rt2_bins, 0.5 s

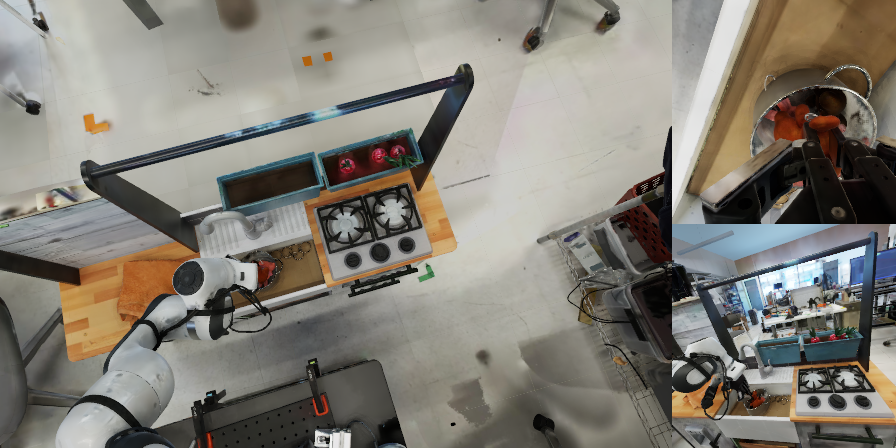R 645 12 89, 10 -18 -98, 87 49 0, 15. Camera 451 -199 1232, 24 -6 -97, -25 -97 0

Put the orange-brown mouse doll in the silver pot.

0 128 128 128 128 128 128 254
